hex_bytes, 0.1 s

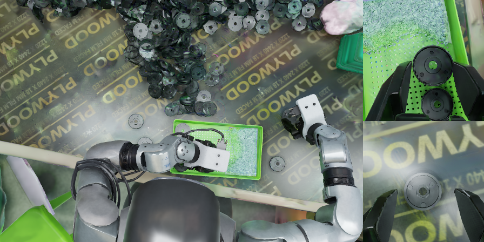R 330 852 99, -17 87 46, 94 0 34, 58. L 100 819 -19, 61 77 -17, -25 -1 -97, 43. Camera 878, 2 99 10, 100 -2 0

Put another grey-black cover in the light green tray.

8068047FF80A8017F94767D77FB83F7FE809804A79
